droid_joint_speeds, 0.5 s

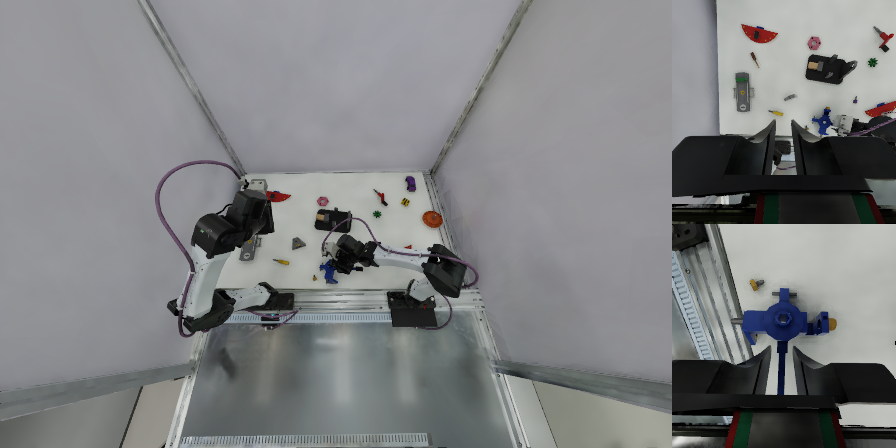R joints 59 86 46 -16 -16 -11, 136 3 64, 4 60 -80, 97 -22 -11, 33. L joints -35 68 107 -89 -25 -26, 199 238 375, 73 1 -69, 1 -100 0, 23. Camera -146 2 970, 49 1 -87, -1 -100 -2

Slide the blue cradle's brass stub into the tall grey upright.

[0.01, 0.01, 0.01, 0.00, 0.04, 0.05, 1.00, 0.00, 0.00, 0.00, 0.00, 0.00, 0.00, 0.75]
